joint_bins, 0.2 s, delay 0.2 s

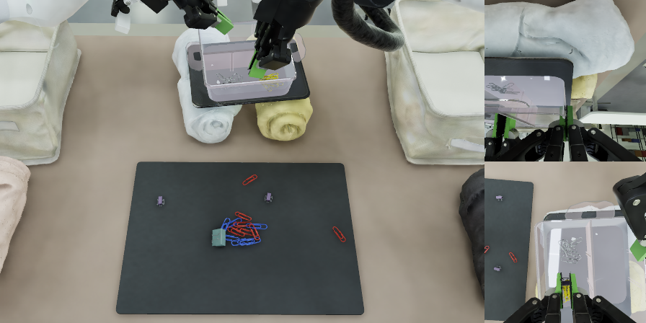R joints 14 21 16 -97 12 124 -70, 570 -29 138, -3 34 -94, 100 9 0, 12. L joints -14 30 -8 -87 -43 129 -94, 670 28 136, 5 -63 -77, 99 12 -4, 3. Camera 1 0 701, 57 -1 -82, 0 -100 1

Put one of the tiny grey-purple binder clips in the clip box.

129 129 128 129 127 128 129 8 128 128 128 128 128 128 128 0
